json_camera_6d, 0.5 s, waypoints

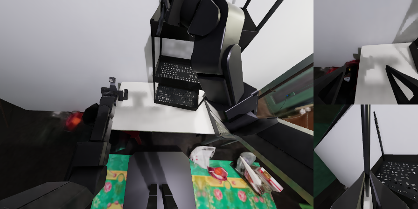R 32 -275 255, -47 -77 44, 84 -23 49, 11. L -252 -93 638, -10 -48 87, 99 6 15, 99. Base. Camera 685, 0 -50 -87
{"right": {"position": [0.032, -0.275, 0.255], "rotation": [0.274, -0.601, -0.751, 0.841, -0.230, 0.491], "gripper": 0.011}, "left": {"position": [-0.252, -0.093, 0.638], "rotation": [0.128, -0.875, -0.466, 0.987, 0.065, 0.149], "gripper": 0.099}, "base": [0.000, 0.000, 0.000]}

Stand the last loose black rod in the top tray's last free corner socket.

{"right": {"position": [0.011, -0.331, 0.258], "rotation": [0.240, -0.592, -0.769, 0.874, -0.214, 0.437], "gripper": 0.000}, "left": {"position": [-0.253, -0.093, 0.638], "rotation": [0.128, -0.875, -0.466, 0.987, 0.064, 0.149], "gripper": 0.099}, "base": [0.000, 0.000, 0.001]}
